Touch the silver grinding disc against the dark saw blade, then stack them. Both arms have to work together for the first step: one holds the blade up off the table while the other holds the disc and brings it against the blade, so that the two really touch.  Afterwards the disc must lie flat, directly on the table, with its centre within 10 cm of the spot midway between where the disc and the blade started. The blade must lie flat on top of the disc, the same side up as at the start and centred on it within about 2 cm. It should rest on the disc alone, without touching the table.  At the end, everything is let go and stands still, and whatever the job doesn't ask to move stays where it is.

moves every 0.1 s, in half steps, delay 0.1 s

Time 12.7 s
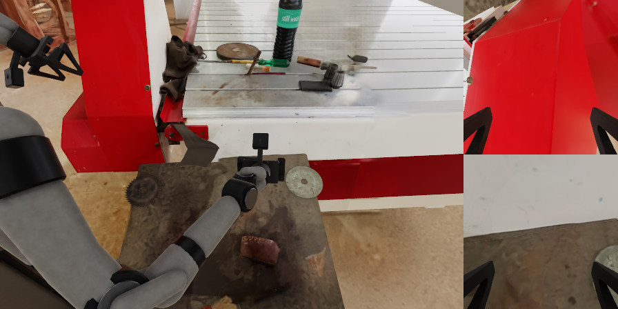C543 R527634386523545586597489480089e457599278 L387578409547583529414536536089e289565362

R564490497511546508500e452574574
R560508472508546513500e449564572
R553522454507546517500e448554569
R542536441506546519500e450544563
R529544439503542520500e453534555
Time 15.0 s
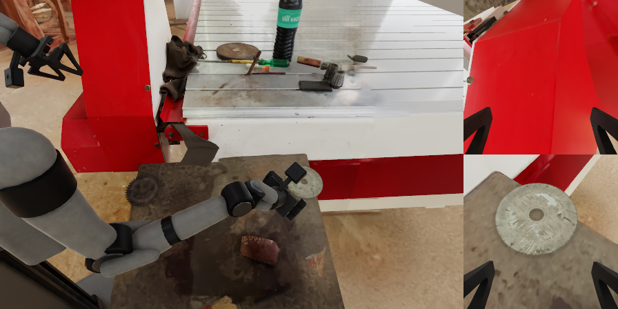C543 R548648365562552559562514423089e438621307 L387578409547583529414536536089e289565362

R542496523508500496500
R541498525508498496500
R539500528508496496500
R539498525508498496500
R539498525507498497500
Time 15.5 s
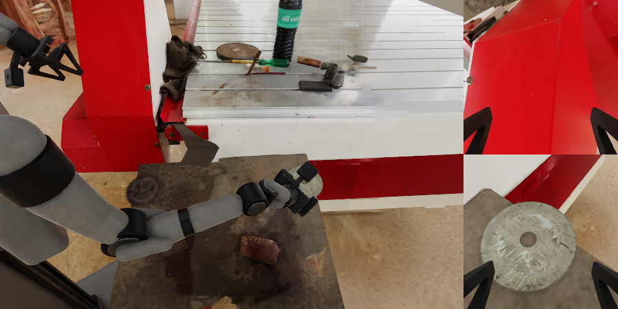C543 R558650370563547561562516423089e446614313 L387578409547583529414536536089e289565362

R539498528507496497500
R539494528508498496500
R523500519505498496500
R507508515
R497518508
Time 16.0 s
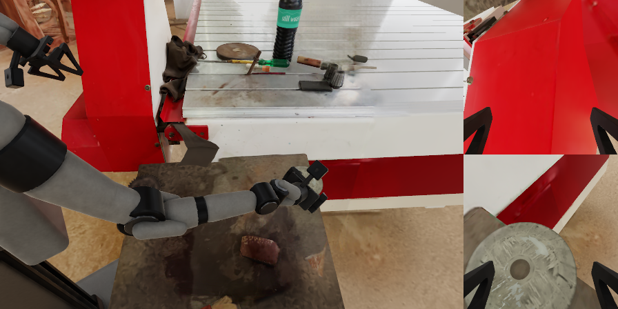C543 R566651375564543564563518425089e454603318 L387578409547583529414536536089e289565362

R492522501
R494518501
R496514502
R494514501
R499504502
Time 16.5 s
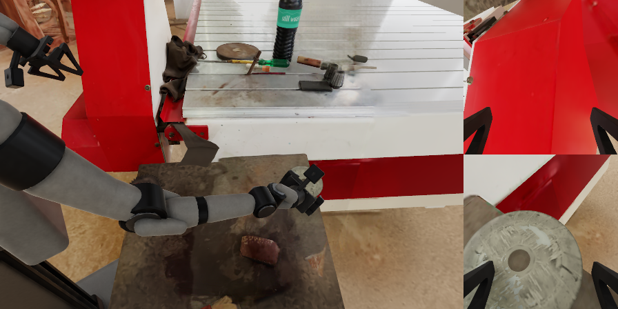C543 R565656375563543564564518425089e455602319 L387578409547583529414536536089e289565362

R499506502
R499506502
R500506503
R499508502
R492510504
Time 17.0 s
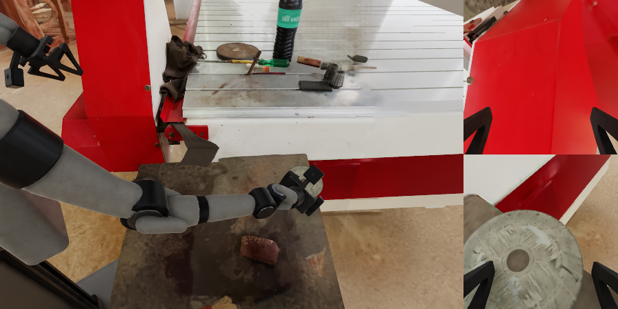C543 R565656376564542564564518425089e456601319 L387578409547583529414536536089e289565362

R488514506
R484516506
R481512506
R474516509
R471518509
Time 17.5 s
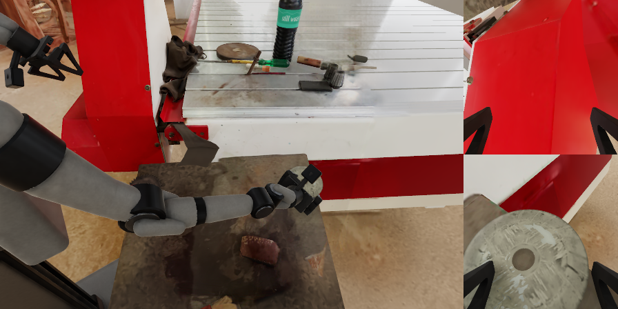C543 R563656377564541565564517425089e454604319 L387578409547583529414536536089e289565362

R470516508
R470516508
R470516508
R471514509
R470514511
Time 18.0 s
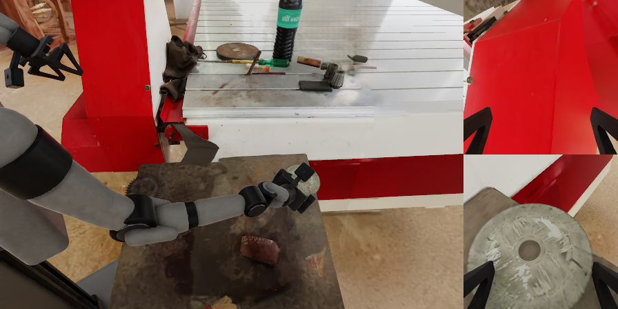C543 R559656378564542564564517425089e448610317 L387578409547583529414536536089e289565362

R467514511
R469512509
R470512508
R471510509
R470508511
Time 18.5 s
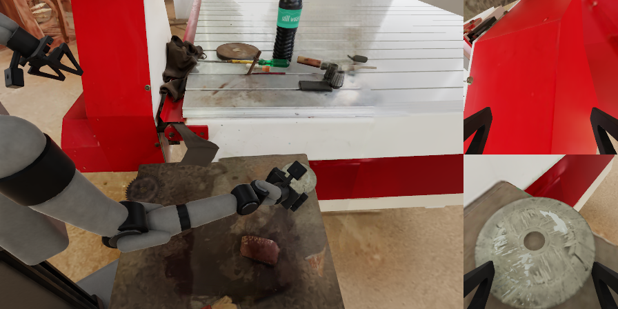C543 R554656379564542564564517425089e443615316 L387578409547583529414536536089e289565362

R470508511
R471506509
R485504504
R494500501
R498488496
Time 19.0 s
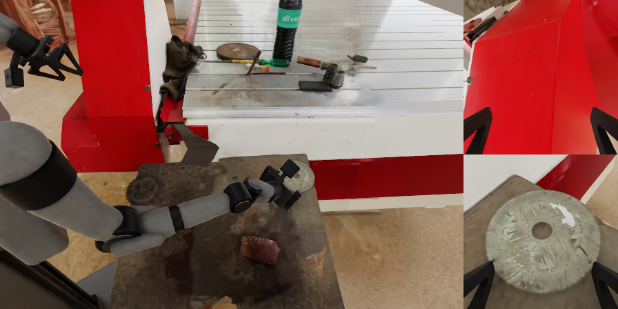C543 R549656380564542565564517425089e439618316 L387578409547583529414536536089e289565362

R500474493
R501466491
R500468493
R499486494
hold
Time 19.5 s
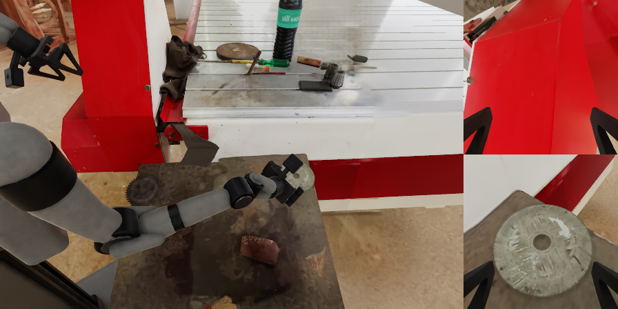C543 R549649379564542564564518425089e439619315 L387578409547583529414536536089e289565362

R496504499
R496504499
hold
hold
hold
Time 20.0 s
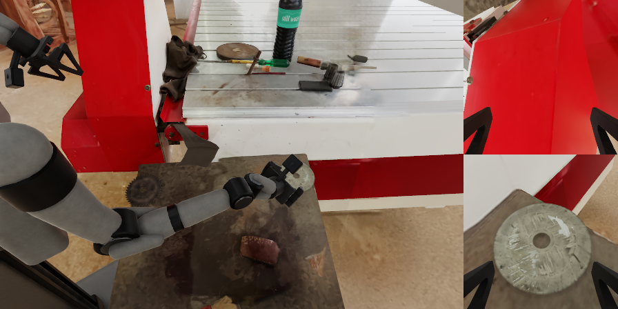C543 R549649379563543565564518425089e439619315 L387578409547583529414536536089e289565362

hold
R503496517500498497486
R507494535500494497486
R510494544498492496478
R513486544497492493485
R509486546499490494478
R508488547498490496486
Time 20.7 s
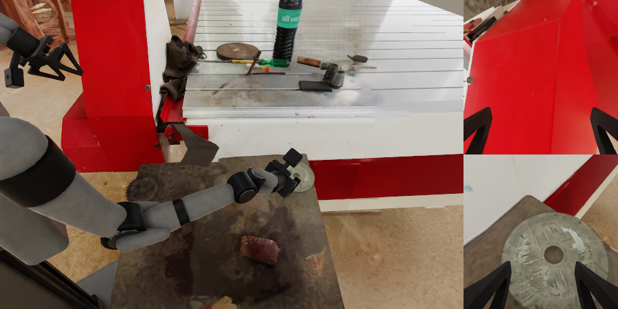C543 R551649386561542567568515428054e443615317 L387578409547583529414536536089e289565362

R510490544498492496478
R511488547498490496485
R507486549498490496478
R508486547499490494486
R506488546499492494481
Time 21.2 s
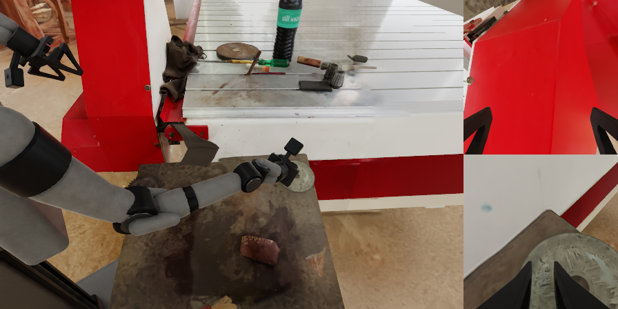C543 R553647396558542570573512433016e449608322 L387578409547583529414536536089e289565362

R505492541498492496488
R501500526
R497510510
R493520503
R493522500
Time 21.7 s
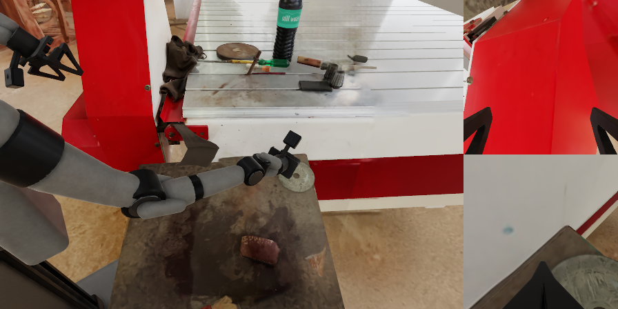C543 R553648403556541572576509436000e453601326 L387578409547583529414536536089e289565362

R494514501
R496512502
R496510502
R496512502
R499508502
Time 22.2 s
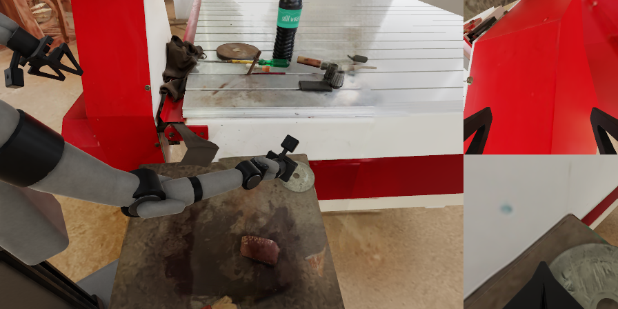C543 R552651403556541572576510436000e453600327 L387578409547583529414536536089e289565362

R498510503
R498510503
R496512502
R495516497
R493522493
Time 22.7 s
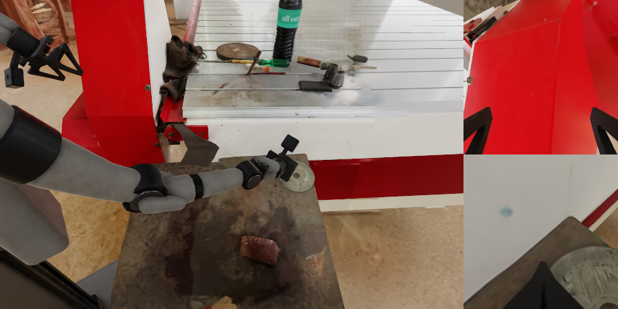C543 R553651403556540573576509436000e453599328 L387578409547583529414536536089e289565362

R489522487
R489522485
R484528481
R487524476
R485528472
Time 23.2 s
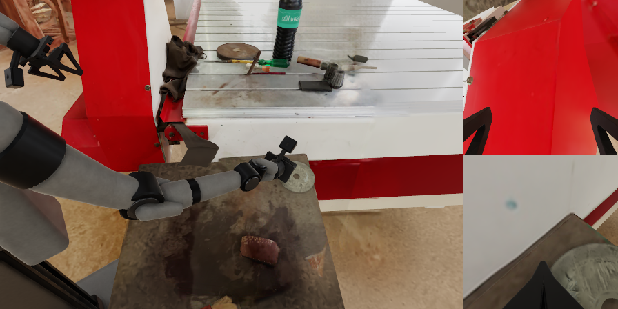C543 R551651402556539573577509436000e451603326 L387578409547583529414536536089e289565362

R485526472
R485526472
R487526473
R486524475
R484524474
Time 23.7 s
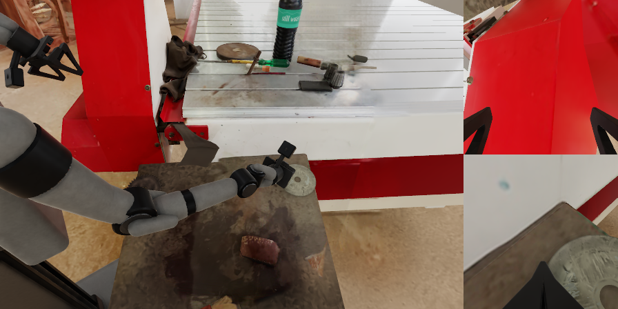C543 R549652397556539573576509436000e447610321 L387578409547583529414536536089e289565362

R483526473
R485522472
R487520473
R485520472
R484522474
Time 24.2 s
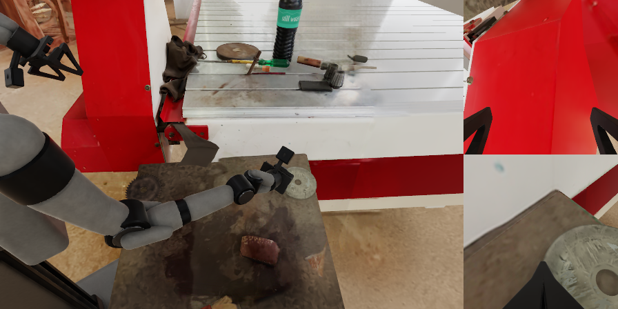C543 R547653392556539573576509436000e444614317 L387578409547583529414536536089e289565362

R485520477
R489514487
R495508497
R496496499499500502529
R496488499499500502529
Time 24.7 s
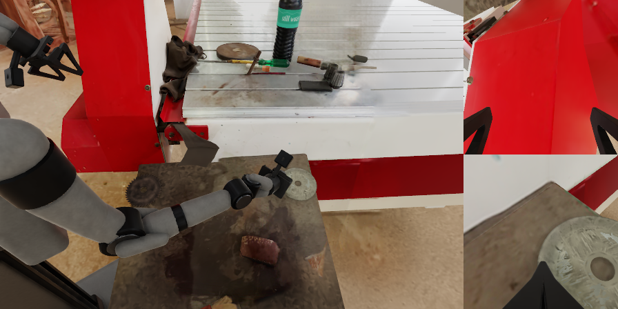C543 R546654389556540572576509436004e442617314 L387578409547583529414536536089e289565362

R496482499499498502540
R500478497500500500534
R500478497500500500540
R497482498502500501538
R497490498500500500523
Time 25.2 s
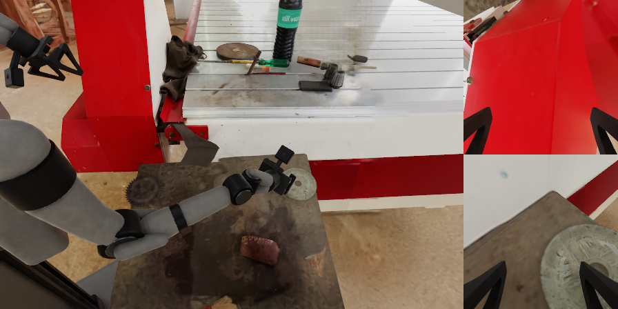C543 R545649388556541572576510436074e441618313 L387578409547583529414536536089e289565362

R498498499500500500508
hold
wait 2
R518502498499512502500
R535502496498522503500
R547498497498528503500
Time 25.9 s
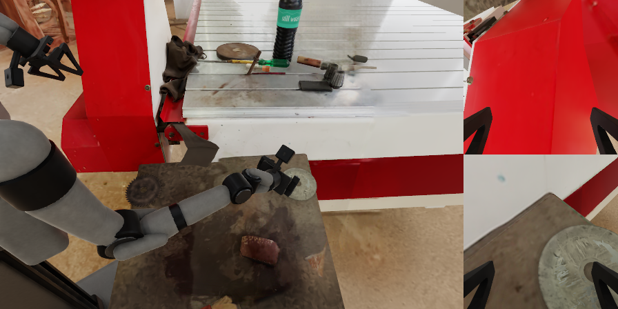C543 R547649387558542570573510433089e441617314 L387578409547583529414536536089e289565362

R549488501499528502500
R548488502499528502500
R548490502499528502500
R545490503497528500500
R544486504497526500500
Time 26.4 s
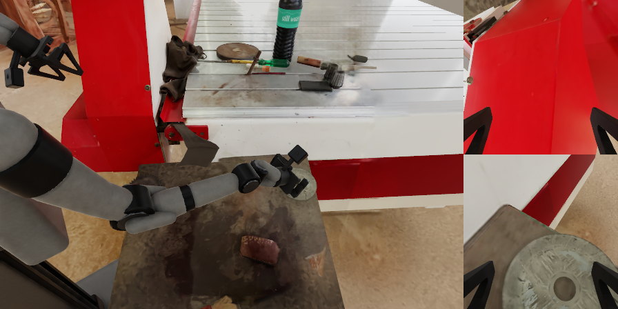C543 R558650385572545552553511416089e446609324 L387578409547583529414536536089e289565362

R521496508500514500500
R504502508
R496516502
R491526499
R496516499
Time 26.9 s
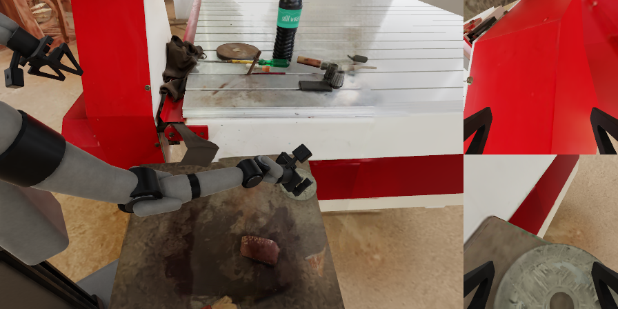C543 R561651386576546546546511412089e450601329 L387578409547583529414536536089e289565362

R498510499
R498510499
R503502500
R502502501
R500504500
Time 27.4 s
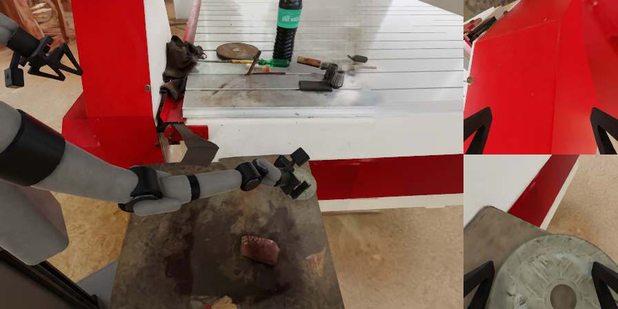C543 R560654386576546546546511412089e451601329 L387578409547583529414536536089e289565362

R500506500
R498510499
R496514495
R497518490
R493518485
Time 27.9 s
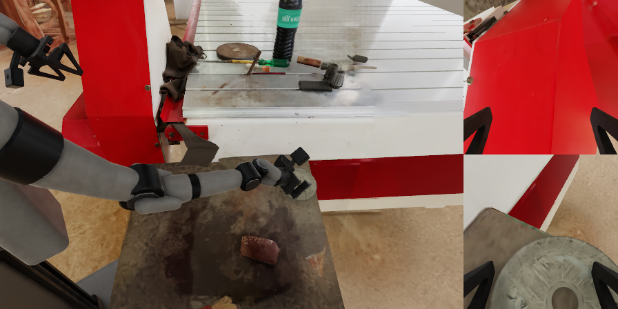C543 R561654387577544546546511412089e451600329 L387578409547583529414536536089e289565362

R490518483
R486522482
R488520479
R486524475
R485524472
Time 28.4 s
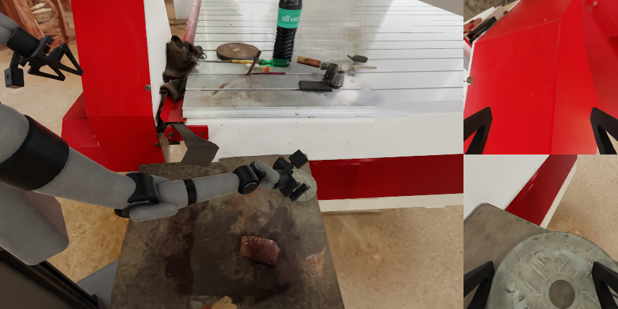C543 R559654384578544545546510412089e448605328 L387578409547583529414536536089e289565362

R485524472
R485524472
R485522472
R485522472
R487522473
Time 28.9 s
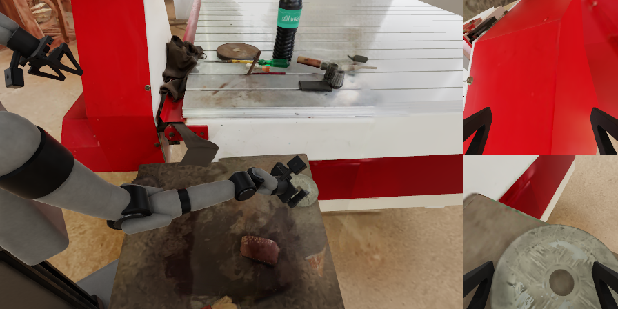C543 R557655379578544545545510412090e443611324 L387578409547583529414536536089e289565362

R486522475
R486522475
R487522473
R485520472
R485520472
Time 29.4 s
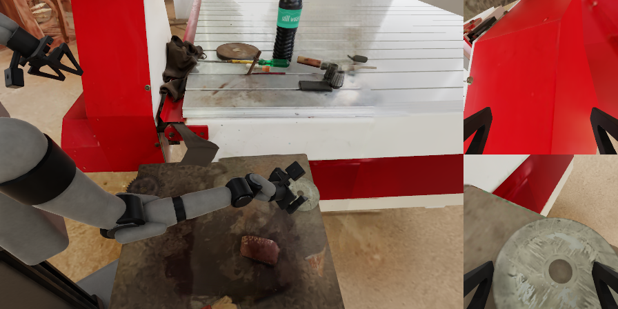C543 R556656374578544545545510412090e440616321 L387578409547583529414536536089e289565362

R485518472
R486516475
R487516473
R489514477
R492508487
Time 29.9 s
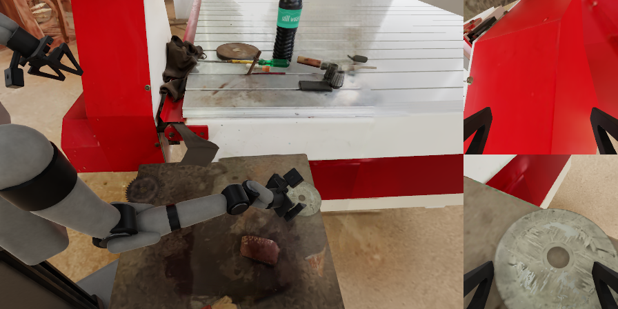C543 R553658368578545545545510411090e436619318 L387578409547583529414536536089e289565362

R497502498
R497488500
R497474498
R500464497
R500464497
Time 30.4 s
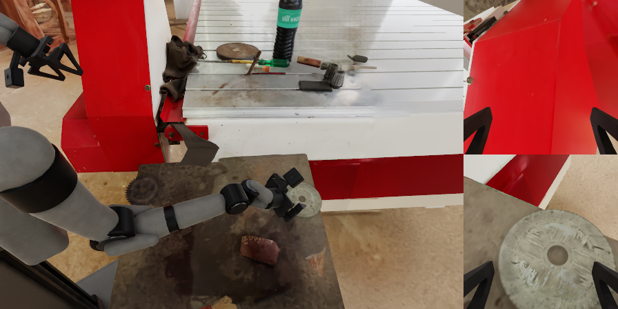C543 R553655367577546544545510411090e435620317 L387578409547583529414536536089e289565362

R498482499
R500496500
hold
hold
R512500504499504502500
R526500509497510500500
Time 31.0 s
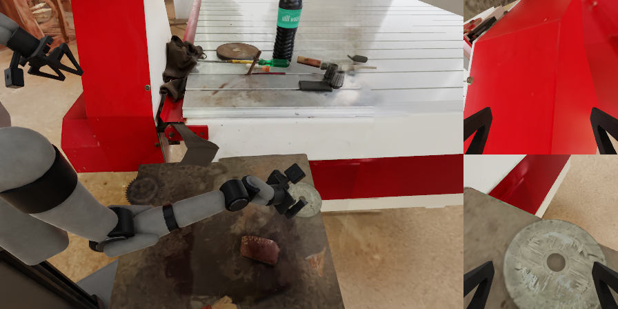C543 R553651367577546544545510411090e436620317 L387578409547583529414536536089e289565362

R536494511496512499500
R540484516497512498500
R538486515498512499500
R537488514498512499500
R536490511496512499500
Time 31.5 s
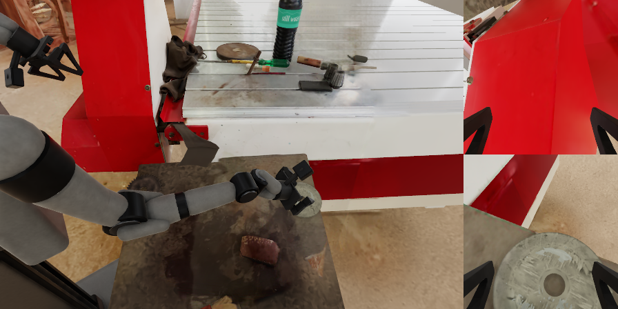C543 R560652369580548536537508407090e443613323 L387578409547583529414536536089e289565362

R537488514496512499500
R529488514498510499500
R519492511500508497500
R507502505
R497512500
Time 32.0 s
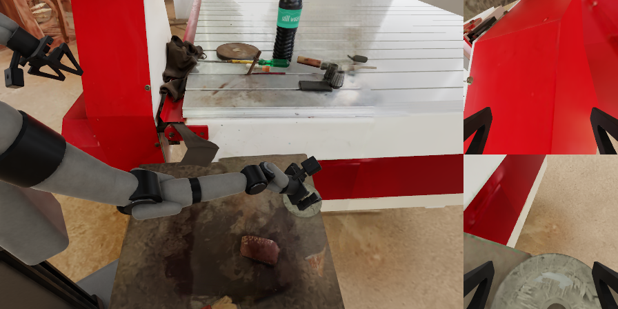C543 R566652372583548529529507405090e451602328 L387578409547583529414536536089e289565362

R496514499
R496516499e498494513
R498510499e497492515
R497502508
R496504512
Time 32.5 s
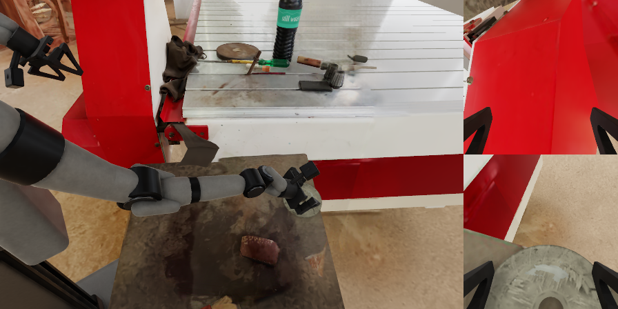C543 R566655370583549526527506404090e451601329 L387578409547583529414536536089e289565362

R497506508
R498506503
R499504502
R499506502
R498508503
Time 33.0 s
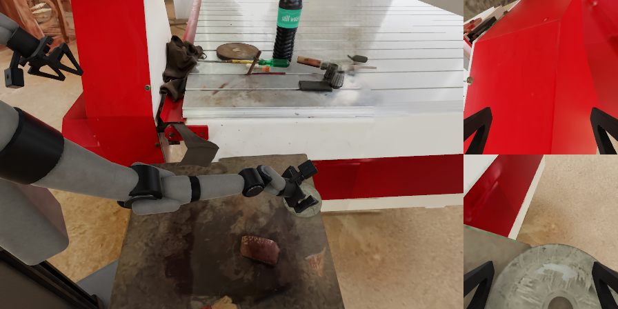C543 R565656372583548528528506404090e451600330 L387578409547583529414536536089e289565362

R495512504
R496508502
R497508500
R497508500
R497508500
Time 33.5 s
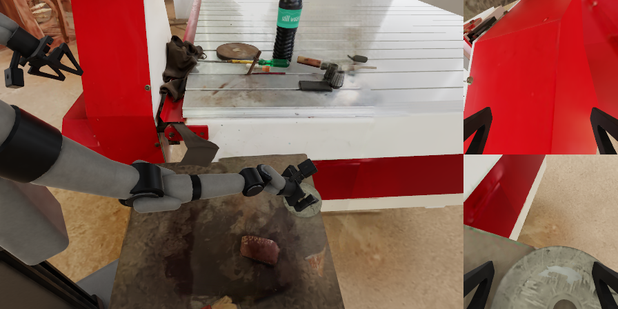C543 R565656373583547528529506404090e452599330 L387578409547583529414536536089e289565362

R496508499
R496508499
R496508499
R497508498
R497506498
R496506499
R497506498
R498506499
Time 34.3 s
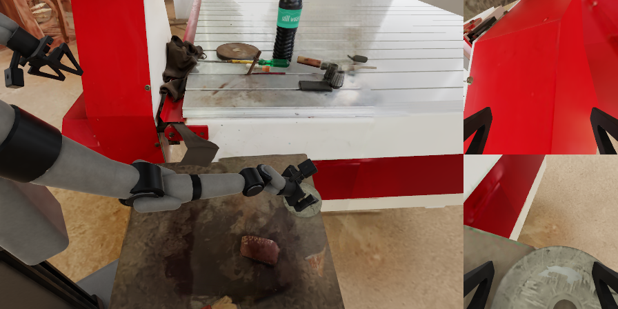C543 R565656373583547528529507404090e452598330 L387578409547583529414536536089e289565362

R498506499
R497506500
R496506502
R497506500
R497506500
R497506500
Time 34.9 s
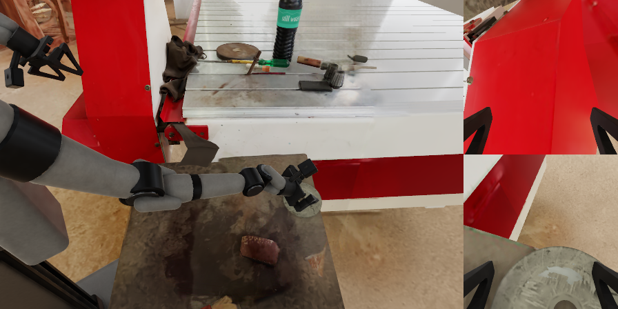C543 R566656373583547528529506404090e452598330 L387578409547583529414536536089e289565362

R497504500
R497504500e494500508
R499506494498500503500
R499510487
R498508486498504506500
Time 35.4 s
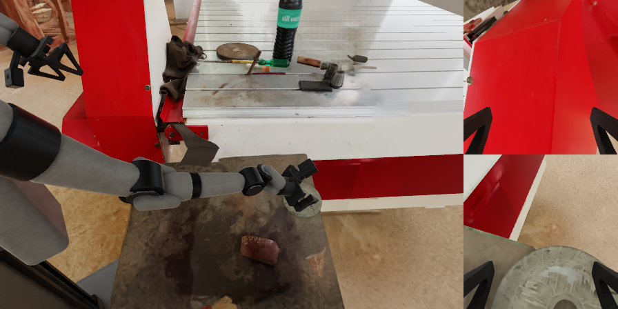C543 R565656373583548528528507404090e452598331 L387578409547583529414536536089e289565362

R496508482499508509500
R494510478499508509500
R493510473497508508500
R494510467496508509500
R496510465497506510500
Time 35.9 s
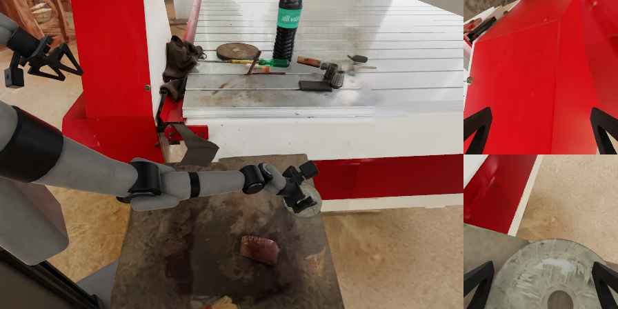C543 R564656371581553525525509403090e450599332 L387578409547583529414536536089e289565362

R497510463496504509500
R498510462496504509500
R498508462496504509500
R498508462499504509500
R498508462499504509500
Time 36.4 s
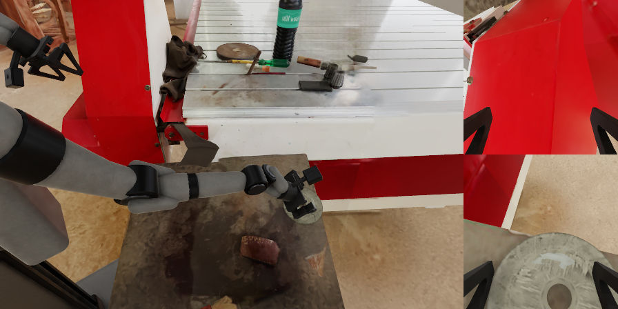C543 R563658365576560523522509403090e449601332 L387578409547583529414536536089e289565362

R500508463496504509500
R500506463496504509500
R500506458496504509500
R500506456497504508500
R501506454497504508500
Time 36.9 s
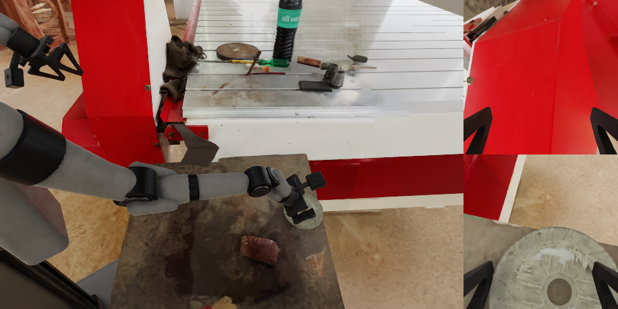C543 R561659361571567523521511403090e449602331 L387578409547583529414536536089e289565362

R503506455497504508500e503496500
R501504457496504509500e506492499
R501504461494506508500
R500504466495506507500
R499506460497508508500
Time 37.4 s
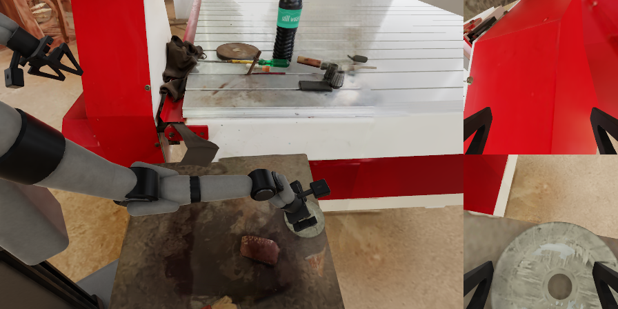C543 R561660355566572522519512403091e449601330 L387578409547583529414536536089e289565362

R499508457497510508500
R501506464495508504500
R501504464494508501500
R500506463494510501500
R499506460496510499500
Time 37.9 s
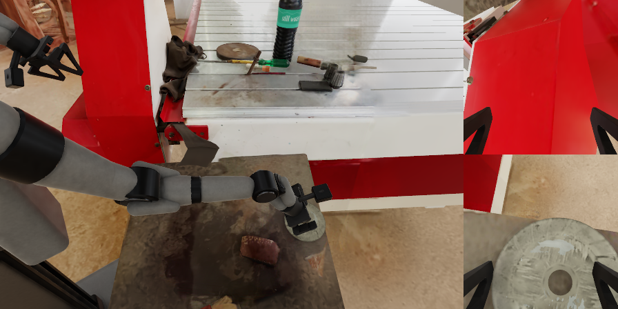C543 R560661352564575520515513402091e450601330 L387578409547583529414536536089e289565362

R499504467496508499500
R498504469496508499500
R499504467496508502500
R499504467496508502500
R499502467494508501500
